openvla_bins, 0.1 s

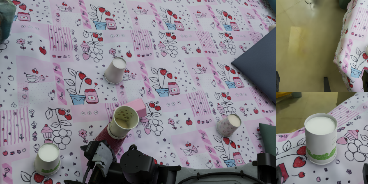R -158 192 749, -95 -13 29, 29 -73 61, 97. L -332 141 435, -53 9 84, 79 -32 53, 98. Camera 846, 33 -52 -79

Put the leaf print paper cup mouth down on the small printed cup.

123 126 128 128 127 128 254 128 128 128 128 128 128 255
